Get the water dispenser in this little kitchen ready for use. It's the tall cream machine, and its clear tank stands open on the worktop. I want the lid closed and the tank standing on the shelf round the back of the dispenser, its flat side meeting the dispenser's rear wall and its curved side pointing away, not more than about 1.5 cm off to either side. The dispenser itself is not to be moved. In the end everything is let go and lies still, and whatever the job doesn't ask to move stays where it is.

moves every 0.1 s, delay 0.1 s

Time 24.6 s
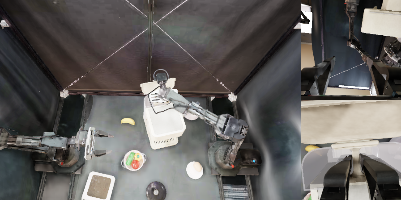C564 R517743373490590542598502517011 L459735307600496499502511599065

R501510500
R501509500
R500508500
R501509500
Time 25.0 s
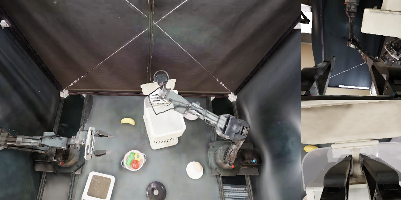C564 R518746373491590542599502517011 L459735307600496499502511599065

R501508500
R500504500
R500505500
R500505499
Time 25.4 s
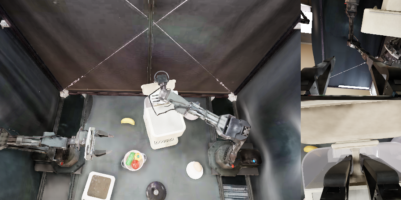C564 R518747373490590542599503517011 L459735307600496499502511599065

R500505500
R499504499
R500504499
R500504500
R500504500
R500504500
R499504500
R500504499
R501503500
R500504500
R500503500
R500503500
R500503500
R500503500
R500502500
R501503501
R500502500
R500502500
R500502500
R500502500
R500502500500500499516
R500502500499500499516
R500502501500501499513
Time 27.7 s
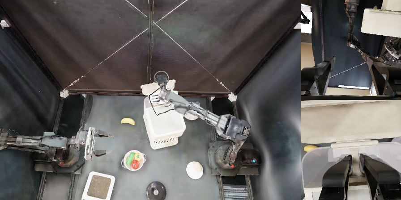C564 R518748373490590542598503518019 L459735307600496499502511599065

hold
R500498502
R499498501
R499497501
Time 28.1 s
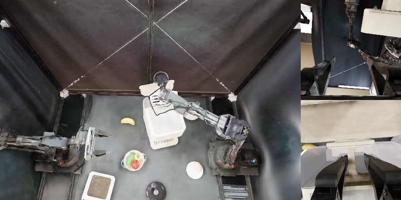C564 R518748372491591541598502518026 L459735307600496499502511599065

hold
hold
hold
hold
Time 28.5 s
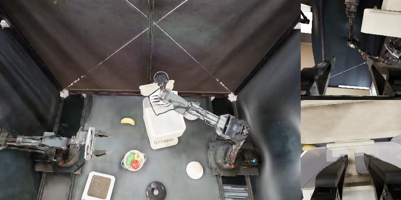C564 R518748373491590542599502517026 L459735307600496499502511599065

hold
R501493500
R500485499
R500471502501499500494
R499459505503498500494
R498455514505497500486
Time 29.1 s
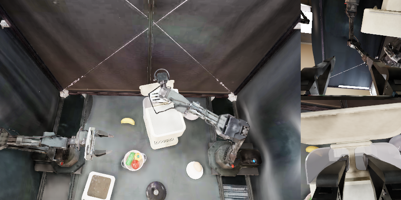C564 R518740373490590543599503517023 L459735307600496499502511599065

R495456521507497500489
R494469531507497500484
R494480537506498500489
R495490534505499500500
